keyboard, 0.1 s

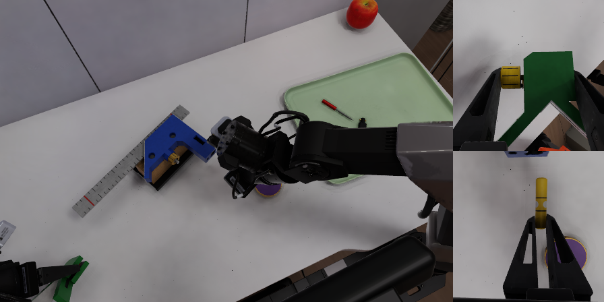R 21 610 240, -36 88 32, 67 1 74, 9. L -292 625 46, 60 74 30, 75 -65 11, 62. Camera 687, 0 91 41, 100 0 0

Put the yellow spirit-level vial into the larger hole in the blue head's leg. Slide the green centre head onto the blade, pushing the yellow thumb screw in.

R> f1 x9 L> d3 r1 s2 k3 q3 l1 x12
